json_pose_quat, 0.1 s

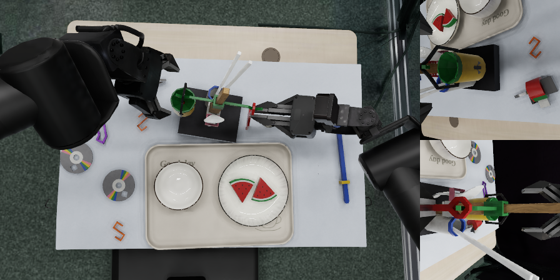R 397 -146 161, 12 88 -46, 99 -14 -1, 8. L 430 44 223, -8 -48 -87, 98 -18 1, 78. Camera 298 16 867, 6 -8 -100, 1 -100 8
{"right": {"position": [0.397, -0.146, 0.161], "rotation": [0.341, -0.648, -0.558, -0.389], "gripper": 0.008}, "left": {"position": [0.430, 0.044, 0.223], "rotation": [0.163, 0.743, 0.620, -0.191], "gripper": 0.078}}

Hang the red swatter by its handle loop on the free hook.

{"right": {"position": [0.398, -0.144, 0.157], "rotation": [0.353, -0.642, -0.547, -0.404], "gripper": 0.000}, "left": {"rotation": [0.164, 0.743, 0.620, -0.191], "gripper": 0.079}}
